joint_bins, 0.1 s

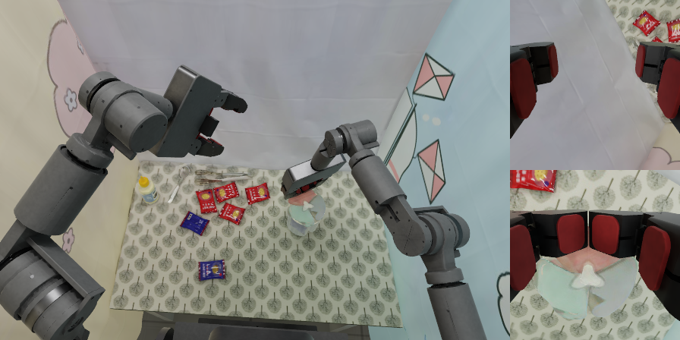R joints 12 103 117 20 -24 71 -6, 585 -121 154, 19 6 -98, 45 -89 3, 2. L joints -81 106 -122 46 -4 82 85, 574 116 535, 50 -29 -82, -65 50 -57, 106. Camera 37 11 1261, 49 3 -87, 6 -100 0

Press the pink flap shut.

128 128 128 128 128 128 128 0 128 128 128 128 128 128 128 255
